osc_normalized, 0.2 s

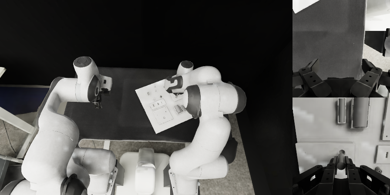R 531 -234 72, 0 0 -100, -43 90 0, 15. L 329 243 318, 1 0 -100, -100 0 -1, 85. Camera -122 -15 1177, 48 1 -88, 3 -100 1

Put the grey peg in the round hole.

[-0.177, 0.104, 0.005, -0.001, -0.005, 0.001, 1.00, 0.000, 0.000, 0.000, 0.000, 0.000, 0.000, -1.00]
